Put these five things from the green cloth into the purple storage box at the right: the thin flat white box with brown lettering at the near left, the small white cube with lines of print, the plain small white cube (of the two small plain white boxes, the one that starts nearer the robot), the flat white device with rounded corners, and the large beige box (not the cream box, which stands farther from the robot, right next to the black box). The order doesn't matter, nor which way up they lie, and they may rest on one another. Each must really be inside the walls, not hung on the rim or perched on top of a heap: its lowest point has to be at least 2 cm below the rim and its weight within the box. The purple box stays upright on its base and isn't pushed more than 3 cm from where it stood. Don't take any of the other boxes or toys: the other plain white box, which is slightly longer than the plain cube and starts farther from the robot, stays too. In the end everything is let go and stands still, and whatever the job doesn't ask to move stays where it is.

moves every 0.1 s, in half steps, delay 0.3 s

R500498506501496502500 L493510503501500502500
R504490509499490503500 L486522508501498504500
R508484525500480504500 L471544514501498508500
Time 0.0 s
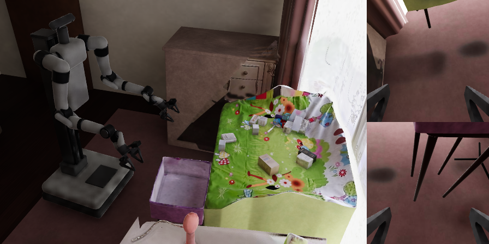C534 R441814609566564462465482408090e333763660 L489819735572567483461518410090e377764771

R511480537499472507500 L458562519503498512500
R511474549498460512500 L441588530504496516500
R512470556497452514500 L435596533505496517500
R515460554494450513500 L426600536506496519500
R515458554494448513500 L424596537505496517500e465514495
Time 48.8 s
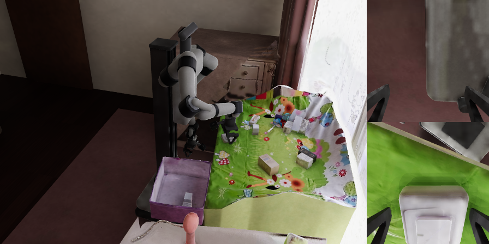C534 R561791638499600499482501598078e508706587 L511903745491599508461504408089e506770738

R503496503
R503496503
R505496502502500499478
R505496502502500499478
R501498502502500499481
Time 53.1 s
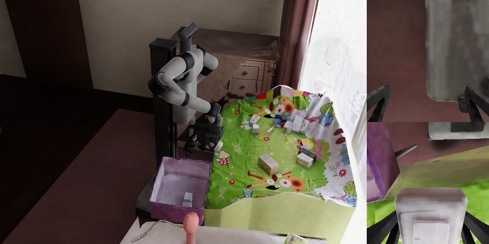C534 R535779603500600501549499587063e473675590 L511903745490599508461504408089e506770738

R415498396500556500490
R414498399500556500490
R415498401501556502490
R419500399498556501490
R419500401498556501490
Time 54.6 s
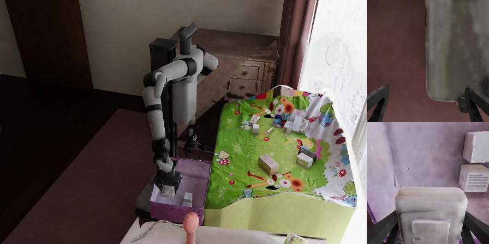C534 R483795537499600500598501480063e471679589 L511903745490599508461504408089e506770738

R502558499
R501542497
R503520497500498500524
R500506496500498500524
R501500497499500498519
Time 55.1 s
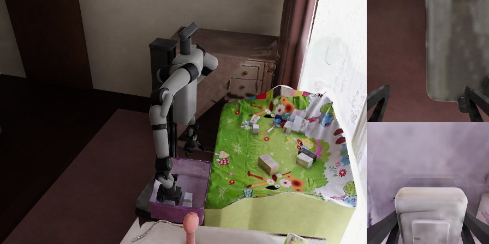C534 R484814539499600501598501481063e477694584 L511903745490599508461504408089e506770738

hold
hold
hold
hold
R500482500
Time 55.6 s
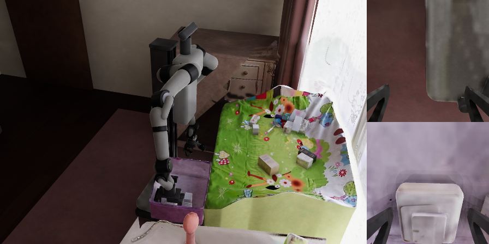C534 R484815538500600501598500481085e477695584 L511903745490599508461504408089e506770738

R500462500
R497424497
R498394490
R501366491
R503352497
R526364528500502500500
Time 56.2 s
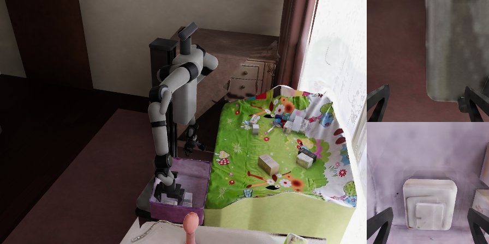C534 R484803539500600501598500481085e473685587 L511903745490599508461504408089e506770738

R548382556502504499500
R574432589506506498500
R585468599505508496500
R590490610507508497500
R588494611508508499500
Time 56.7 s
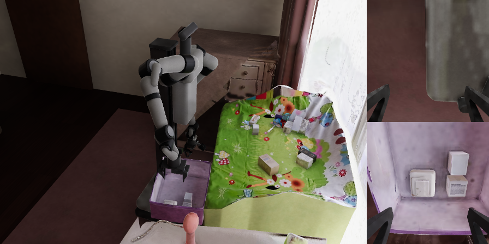C534 R494774549501600503598500479085e464665597 L511903745491599508461504408089e506770738

R590492606507508497495
R589494609507506497495
R590496610507506497500
R596496616509506496500
R595498617509506496500
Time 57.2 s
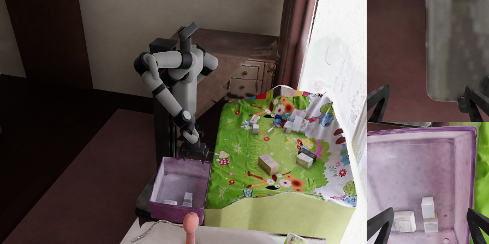C534 R517774577503600509596499471081e460662601 L511903745491599508461504408089e506770738

R593498618510504498500
R593498620510504498500
R598496620509504496500
R604492618509502494500
R602494620509502494500
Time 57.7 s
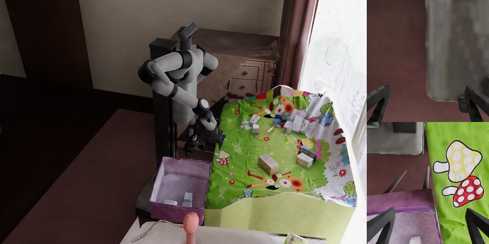C534 R540774606505599515593501463081e469671594 L511903745491599508461504408089e506770738

R599496624509502494494
R597496629511502496494
R596498625509504496500e640576510
R599498622509504496500e641572529
R599492622509502494500
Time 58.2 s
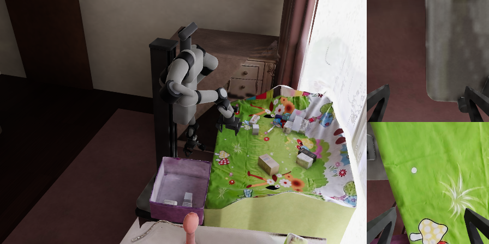C534 R565773634510597520591500459074e494690586 L511903745491599508461504408089e506770738

R600488626510502494500
R590498628510504498500
R590496628510504498500
R585504619509504496500
R578514607509504496500
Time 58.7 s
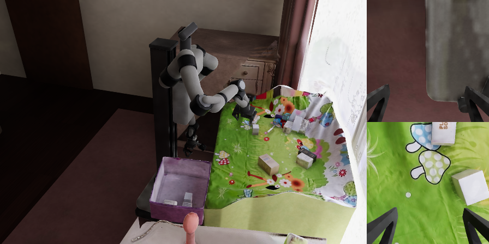C534 R590774662514596525588500453074e524709596 L511903745491599508461504408089e506770738

R550532570506502498500e544518560
R528540538e522506534
R507528512
R501508504
R501496504
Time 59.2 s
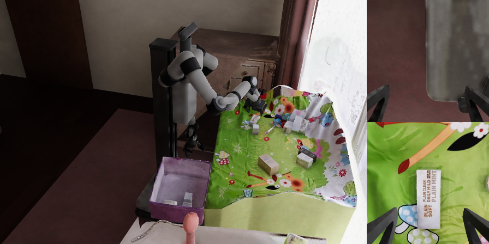C534 R606779683516594530587501450074e541719613 L511903745490599508461504408089e506770738

R501496504
R501496504
R501496504
R501496504
R501498504
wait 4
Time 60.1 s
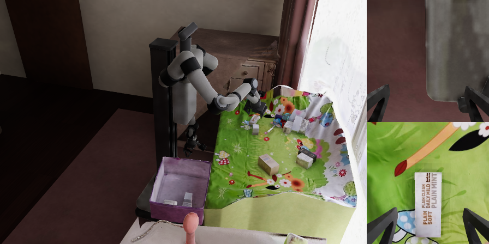C534 R606781683516594530587501450074e541719614 L511903745490599508461504408089e506770738

R501510502500498500500
R500520504500496500500
R494536502
R494542502
R494542502
R494538502
R496522501501498502464
R496510500501498502464
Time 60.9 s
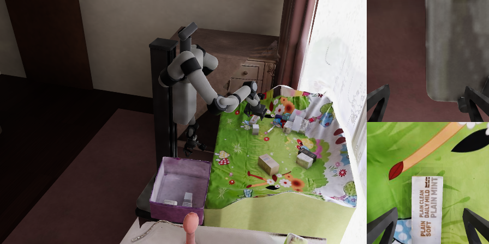C534 R606788684517594530588500452074e541721615 L511903745490599508461504408089e506770738

R496502500501500502478
R496502500
R497502499
R497504497
R497502497
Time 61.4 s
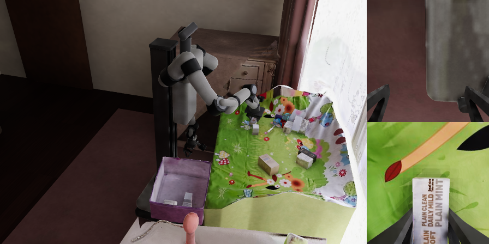C534 R606790684517594530588500452037e541722616 L511903745490599508461504408089e506770738

R497502499
R497502499500500500479
R497502499500500500479
R497504497499500503483
R497502499501500502483
R497502497501500502483
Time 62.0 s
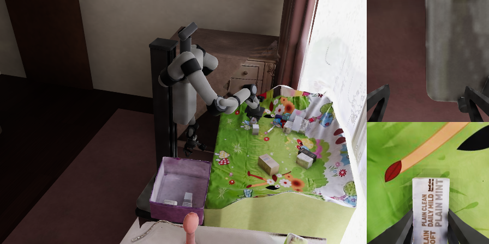C534 R606790684517594530588500452034e541722615 L511903745490599508461504408089e506770738

R497502497
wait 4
R497486499
R497468499
R499440498
R507416497
R507422497
R504440499
R500470496e507472497
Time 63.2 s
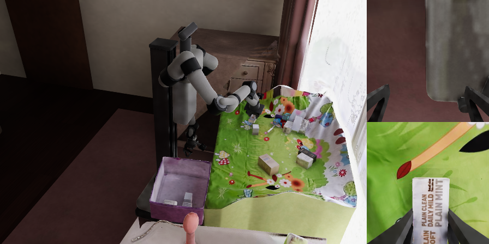C534 R605780684515594531588501452034e541719614 L511903745490599508461504408089e506770738

R503488497e504480499
R507496495
R502502495
R500502496
R500502496
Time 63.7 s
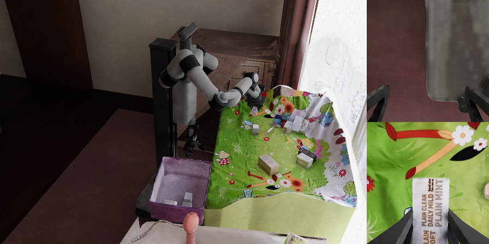C534 R606772685515593532588502453034e543713613 L511903745490599508461504408089e506770738

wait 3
R494500491
R487500484500498500490
R468500463
R453500448501496502490
R436502420500494500490e433458425
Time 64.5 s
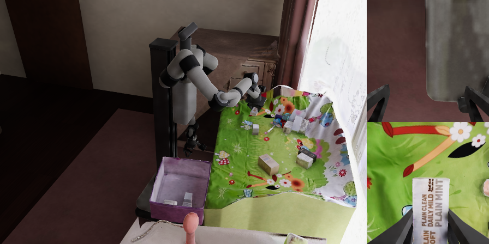C534 R605773683516594531588501452034e540712610 L511903745490599508461504408089e506770738

R423502404498494501490e413444418
R416500387496496501490
R415498385498494501490
R412500382498494501490
R414500382498494501490
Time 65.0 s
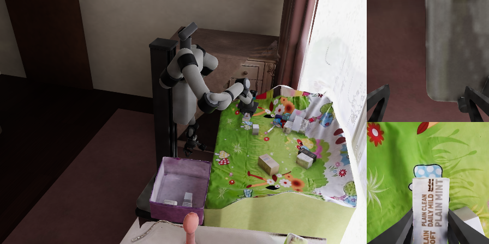C534 R588772665514593533591501458034e523703596 L511903745490599508461504408089e506770738

R414498383498494501490
R412498382496496501490
R411498385496496500490
R410498388498494501490
R410498388498494501490
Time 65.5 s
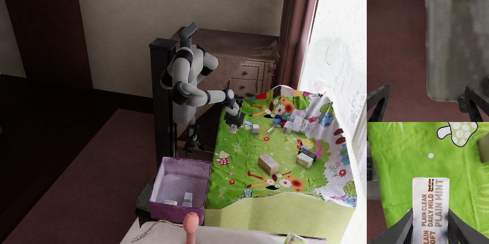C534 R565773637512593534594501465034e492684587 L511903745490599508461504408089e506770738

R410498383496496501490
R407500382496496501490
R408500388498494501490
R406502389497494503490
R403504392498494505490
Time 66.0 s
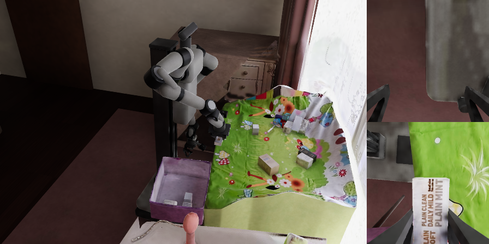C534 R543772610511593534596499472034e469670594 L511903745490599508461504408089e506770738

R406504394499494503490
R409504390498494501490
R423536406498494501490
R437568424498494501490
R467602466503494501469
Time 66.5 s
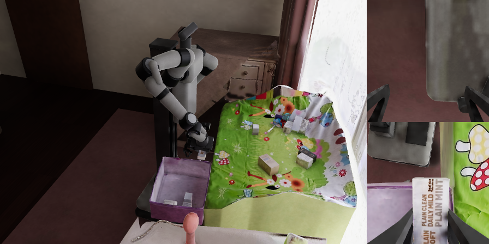C534 R519772583508594534598500479034e463667597 L511903745490599508461504408089e506770738

R494616491503496501469
R508620510503496501469
R507618508
R503600503
R504584505
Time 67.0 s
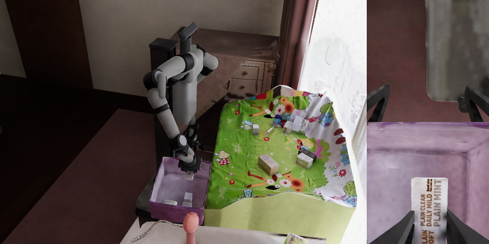C534 R510795572507594534598500481032e472678590 L512903745491599508461504408089e506770738

R506560504
R507544501
R506522500499500498526
R506508498499500498526
R505502496499500498522
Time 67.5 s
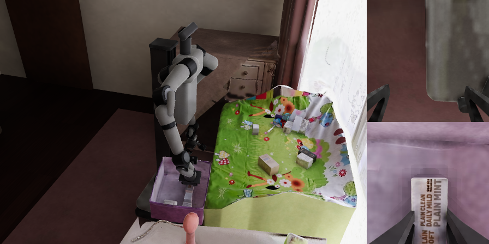C534 R510814573506594534598501481032e479692585 L512903745491599508461504408089e506770738

R503502497500500500505
hold
R504502500
R505502502
R504500500
